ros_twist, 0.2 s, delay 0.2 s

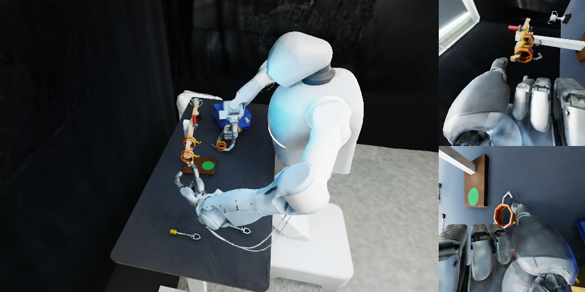R 397 -109 33, 68 53 -50, 61 -79 0, 49, tips -58 -64 200, -56 -124 201, -27 -76 98, -7 -80 92, 11 -87 83. L 494 263 214, 15 -97 22, 70 -5 -71, 63, tips -56 61 200, -56 135 200, -22 76 100, -3 78 94, 16 85 83. Camera 309 932 973, 7 -74 -67, -100 -10 0

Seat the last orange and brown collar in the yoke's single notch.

right_twist: {linear: {x: 0.003, y: 0.000, z: 0.042}, angular: {x: 0.00, y: 0.00, z: 0.00}}
right_gripper: {position: 0.001}
right_thumb: {thumb_x: 0.000, thumb_y: 0.000, thumb_z: 0.000}
right_index: {index_x: 0.000, index_y: 0.000, index_z: 0.000}
right_middle: {middle_x: 0.000, middle_y: 0.000, middle_z: 0.000}
right_ring: {ring_x: 0.000, ring_y: 0.000, ring_z: 0.000}
right_little: {little_x: 0.000, little_y: 0.000, little_z: 0.000}
left_twist: {linear: {x: 0.000, y: 0.000, z: 0.000}, angular: {x: 0.00, y: 0.00, z: 0.00}}
left_gripper: {position: 0.066}
left_thumb: {thumb_x: 0.000, thumb_y: 0.000, thumb_z: 0.000}
left_index: {index_x: 0.000, index_y: 0.000, index_z: 0.000}
left_middle: {middle_x: 0.000, middle_y: 0.000, middle_z: 0.000}
left_ring: {ring_x: 0.000, ring_y: 0.000, ring_z: 0.000}
left_little: {little_x: 0.000, little_y: 0.000, little_z: 0.000}
